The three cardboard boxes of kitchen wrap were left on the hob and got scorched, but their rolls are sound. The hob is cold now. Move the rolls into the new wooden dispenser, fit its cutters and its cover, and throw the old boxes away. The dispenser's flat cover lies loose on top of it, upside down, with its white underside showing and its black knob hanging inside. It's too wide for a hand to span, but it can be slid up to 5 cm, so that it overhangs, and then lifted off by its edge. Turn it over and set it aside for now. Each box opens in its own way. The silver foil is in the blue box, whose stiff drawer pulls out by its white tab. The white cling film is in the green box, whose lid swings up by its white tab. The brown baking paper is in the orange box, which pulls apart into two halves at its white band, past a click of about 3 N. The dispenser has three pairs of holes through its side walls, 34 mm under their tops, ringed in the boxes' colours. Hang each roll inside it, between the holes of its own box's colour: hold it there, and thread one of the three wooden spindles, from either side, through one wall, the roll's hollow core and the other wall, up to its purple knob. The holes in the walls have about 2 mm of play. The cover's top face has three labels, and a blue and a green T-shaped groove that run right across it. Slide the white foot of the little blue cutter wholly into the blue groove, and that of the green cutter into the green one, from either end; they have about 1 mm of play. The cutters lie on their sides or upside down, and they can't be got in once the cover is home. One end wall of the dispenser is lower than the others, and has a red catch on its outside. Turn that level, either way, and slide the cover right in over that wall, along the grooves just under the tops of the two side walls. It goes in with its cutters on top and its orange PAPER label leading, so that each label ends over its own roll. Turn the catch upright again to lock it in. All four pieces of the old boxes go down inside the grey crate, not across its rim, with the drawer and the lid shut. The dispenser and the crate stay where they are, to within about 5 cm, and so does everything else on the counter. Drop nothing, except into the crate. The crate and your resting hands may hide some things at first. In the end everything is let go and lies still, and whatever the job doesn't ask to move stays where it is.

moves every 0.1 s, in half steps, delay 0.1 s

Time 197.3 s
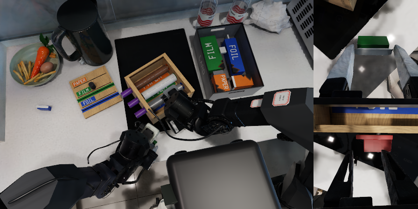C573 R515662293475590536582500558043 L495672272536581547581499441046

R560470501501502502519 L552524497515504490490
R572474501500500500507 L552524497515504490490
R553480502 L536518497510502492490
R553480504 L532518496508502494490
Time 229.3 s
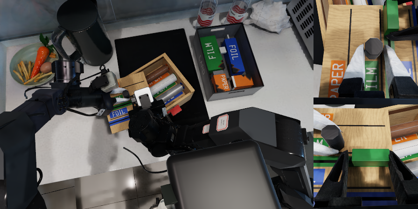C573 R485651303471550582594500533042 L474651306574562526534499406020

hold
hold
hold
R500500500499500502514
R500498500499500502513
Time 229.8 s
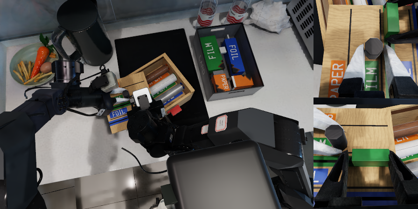C573 R485651303471550582594500533042 L474651306574562526534499406020

R500500500500500500510
hold
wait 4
R507488483
R514478464
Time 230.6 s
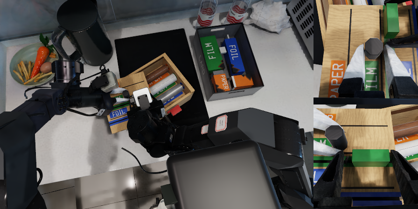C573 R485650303471550582594500533053 L474651306574562526534499406020

R511476457498492491510
R510482461494484482510
R509492473494478476506
R505496481493474473500
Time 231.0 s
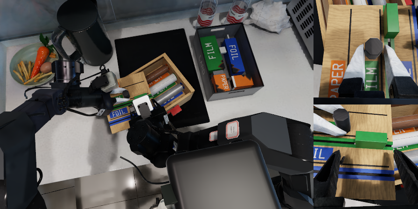C573 R488648295470556577590491542062 L474651306574562526534499406020

R509496484493474473500
R510496484493474473500
R515496483493474473500
R517496482492474475500
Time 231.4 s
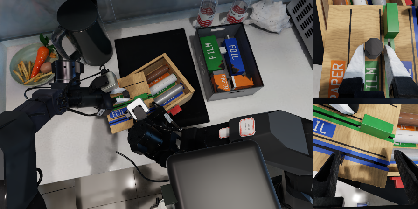C573 R490649291468566568577476559062 L474651306574562526534499406020

R522498479490476475500
R527500478491476473500
R528504474491476471500
R528508472491476471500
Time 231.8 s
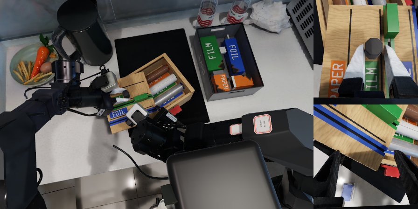C573 R495650287472576558560467573062 L474651306574562526534499406020

R529512470491476471500
R532516471491476471500
R535520470491476471500
R535522470492478469500
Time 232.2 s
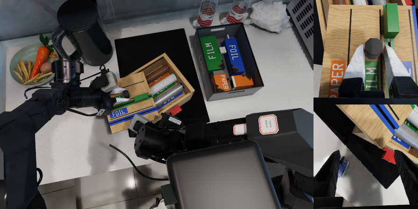C573 R502653281480585549539461584062 L474651306574562526534499406020

R535522470492478469500
R533522469490478468500
R528524472490478468500
R521522477492476469500
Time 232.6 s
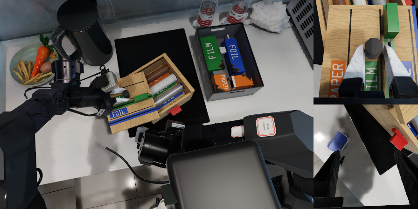C573 R509657275493591541517461590062 L474651306574562526534499406020

R513524481492474469500
R509524484489474470500
R499526487489476470500
R494528490491476473500
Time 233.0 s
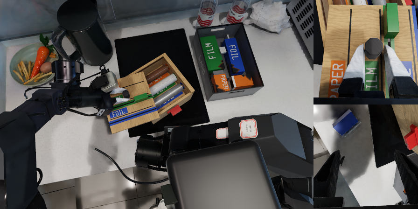C573 R511661272505594535492466594062 L474651306574562526534499406020

R486532492491474473500
R483534495489472472500
R482536497486474474500
R485538496486476476500
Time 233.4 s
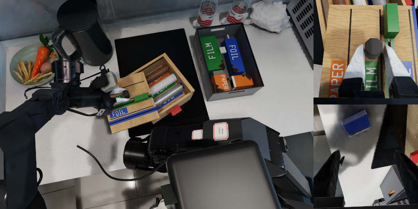C573 R508667270517594530468477592062 L474651306574562526534499406020

R490524497492486485500
R494522498493488488500
R496520499492484485500
R496522499491486487500
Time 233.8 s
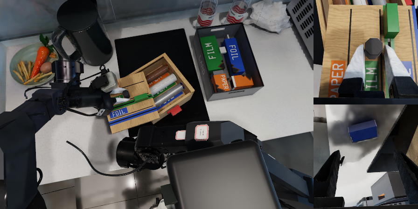C573 R507671270523594526455486588062 L474651306574562526534499406020

R497520497492490490500
R499516498494492492500
R498514499494492492500
R501516498492490490500
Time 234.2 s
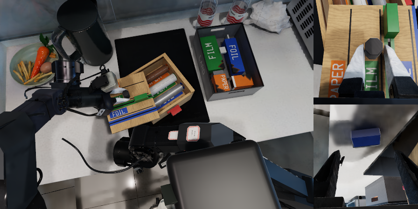C573 R506675269527593524448493585062 L474651306574562526534499406020

R501518498492490490500
R501516498494492492500
R500510500497496495500
hold
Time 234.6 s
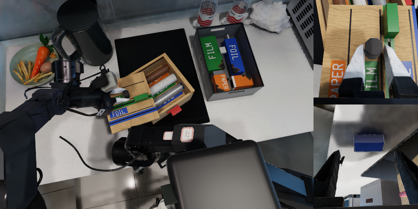C573 R506677269531592522443499582062 L474651306574562526534499406020

hold
hold
hold
R506514502
R509522505
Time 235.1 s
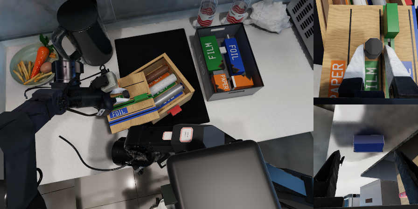C573 R506678269531593522443499582062 L474651306574562526534499406020

R513524506
R509518505
R507512504
R505512503
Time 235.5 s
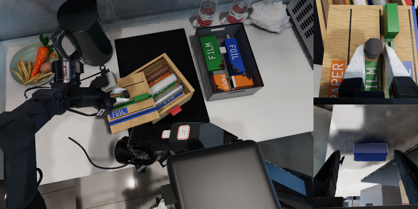C573 R508683269531592522443500582062 L474651306574562526534499406020

R507512506
R505512505
R505512505
R503506503500500500460
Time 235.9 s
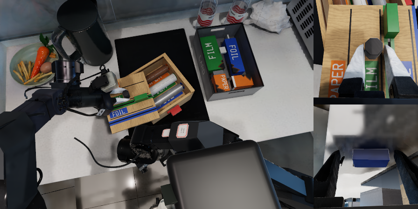C573 R509685270531593521443500582062 L474651306574562526534499406020

R503500503502500501460
R501498502502500501460
R499498502500500500460
R500498500500500500460
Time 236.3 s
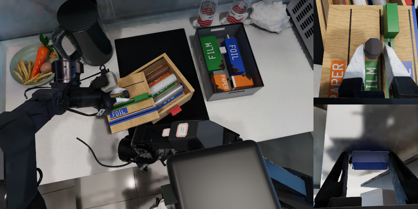C573 R509686270532592522443500582042 L474651306574562526534499406020

R500498500500500500460
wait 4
R505472497499504502490 L509484513502496501490
R510442494497506503490 L518468526506490502490
R524436486494516509490 L537452533510486501490
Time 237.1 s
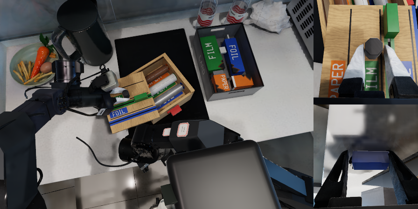C573 R511681270533592520445502583042 L475650308572563529538498408020

R535448476490524514490 L553440535513484499490
R540466475489520510490 L550446528513488497490
R545474477490520508490 L559464512507488498490
R552476477489524510490 L568482502501484498490
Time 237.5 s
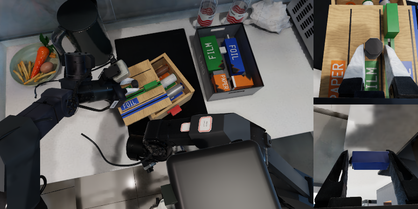C573 R517673265527596509458503591042 L484642314568562540550502413020

R549480480490520508490 L570488494501488498490
R549476494490524514490 L562496485499490498490
R553476504491532518490 L554498483499490498490
R555472527494534521490 L537496487
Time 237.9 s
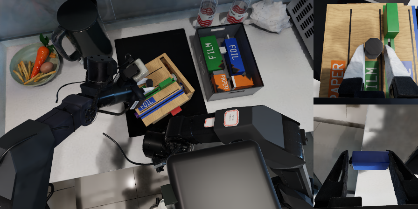C573 R527669263519598497474508596042 L495643312564562545558500419020

R547472542498534524490 L518492494
R541474555503532526490 L501492502
R540474560505530526490 L499490504
R525482540504520518490 L499490504
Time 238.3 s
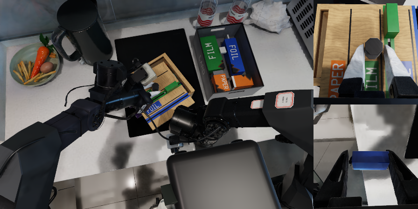C573 R534664272501600496494504600042 L498643310564563544557499418020

R527482540508518517490 L501490504
R531480546513522522490 L499494504
R529482537510518517490 L499496504
R524480535512518518490 L499496502
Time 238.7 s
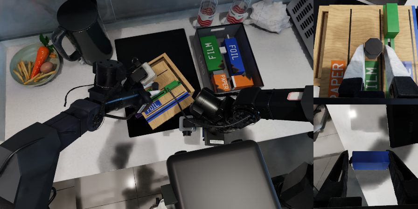C573 R540660281488599503507498600042 L498643310564562545557500418020

R524484544515522521490
R525482552519526524490
R517480552520526526490
R510486548520524526490
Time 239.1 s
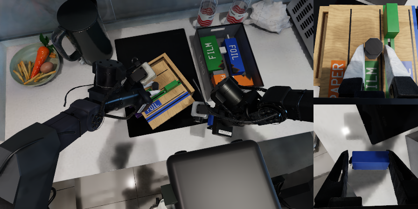C573 R543657290475595517523489597042 L498642310564562545557500418020

R504488547520526524490
R498490545520526524490
R493492544520524526490
R487492540520524526490
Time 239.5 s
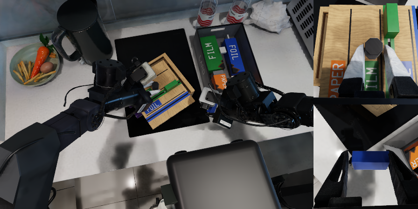C573 R542655300463585536542481589042 L498642310564562545557500418020

R484494537520524526490
R478494536518524527490
R477494533516522527490
R478492527516520527490
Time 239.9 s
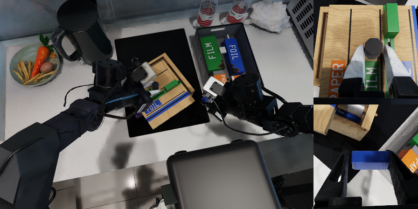C573 R537652308455571554561480577042 L498642310564562545557500418020

R482488522513520528490
R485482517513518530490
R488478515513518530490
R491476510513518530490
